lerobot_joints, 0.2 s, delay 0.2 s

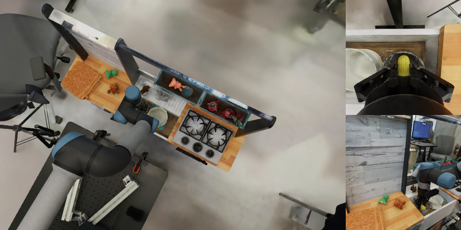R joints -177 11 46 -140 -90 -178, 682 173 114, -14 -1 -99, -2 100 -1, 30. Camera 595 -127 1615, 10 6 -99, 48 -88 0
{"j1.pos": -176.5, "j2.pos": 11.4, "j3.pos": 46.3, "j4.pos": -139.8, "j5.pos": -90.2, "j6.pos": -177.7, "grip.pos": 35}

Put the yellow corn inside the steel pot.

{"j1.pos": -176.8, "j2.pos": 12.3, "j3.pos": 45.1, "j4.pos": -139.3, "j5.pos": -89.9, "j6.pos": -177.9, "grip.pos": 0}
